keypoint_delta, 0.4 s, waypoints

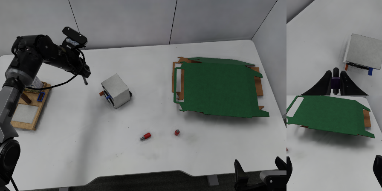R 300 612 107, 0 50 87, 100 -8 5, 100. L -199 625 422, 28 90 34, 77 0 -64, 9. Camera 845, 0 89 45, 100 0 0

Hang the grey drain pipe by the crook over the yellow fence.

R500500500 L398509466479502517489502499
